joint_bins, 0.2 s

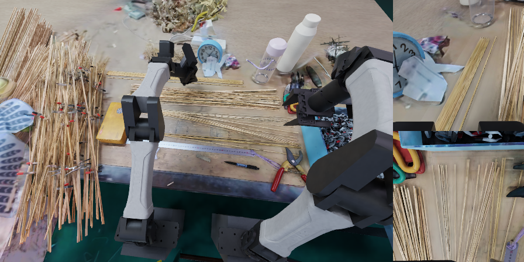R joints -22 116 111 -74 -4 68, 403 -269 144, 19 1 -98, -98 -1 -19, 73. L joints 2 157 144 -35 49 53, 639 77 41, 46 -74 -49, -89 -42 -19, 11. Camera 75 10 598, 45 5 -89, 10 -100 0

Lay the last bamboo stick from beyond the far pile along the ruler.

128 128 128 128 128 128 254 129 132 130 130 128 127 40
